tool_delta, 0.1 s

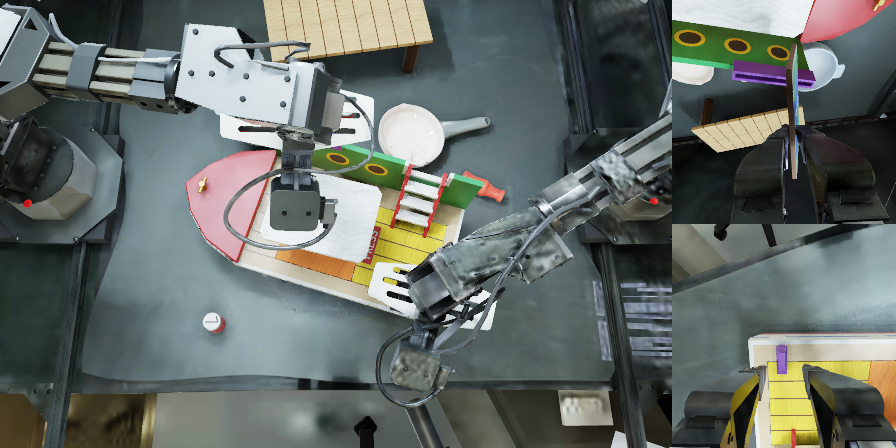R 121 711 106, 0 100 0, -95 0 30, 29. L -42 543 299, -9 92 39, -100 -9 -3, 2. Camera 825, 1 95 30, 100 -1 0

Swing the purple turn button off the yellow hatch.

R500500500500500500500 L484496505498513480498
